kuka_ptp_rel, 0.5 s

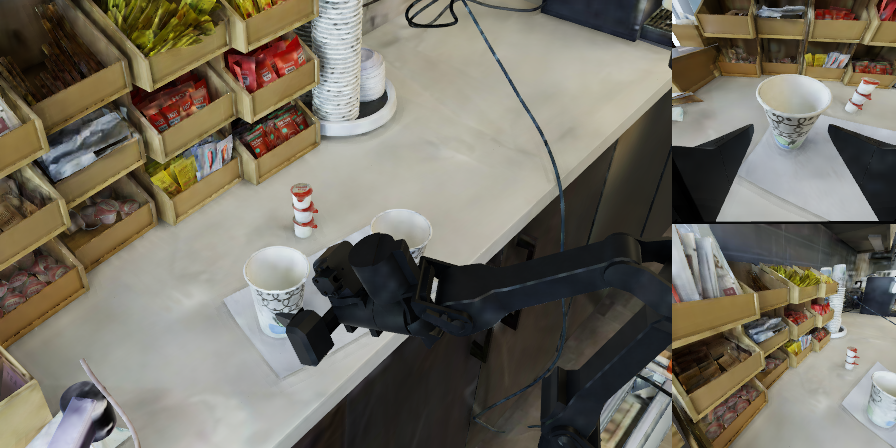R joints 30 70 38 5 21 9, 354 133 91, 90 11 -42, 13 -99 2, 86. Camera -169 641 868, 50 -55 -66, -74 -67 0

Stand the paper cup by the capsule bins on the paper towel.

PTP_REL {A1 1.75, A2 -5.06, A3 -1.29, A4 -4.12, A5 1.56, A6 0.87}
GRIP(86.0)
